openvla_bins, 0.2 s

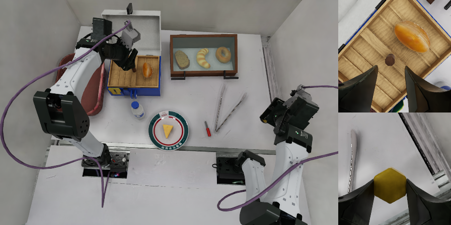R 437 10 723, 37 -36 86, 84 51 -15, 48. L -175 -232 773, 48 -20 85, 68 70 -22, 41. Camera 839, 2 -31 -95

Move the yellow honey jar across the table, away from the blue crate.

138 148 143 132 136 144 15 128 129 128 127 128 128 122
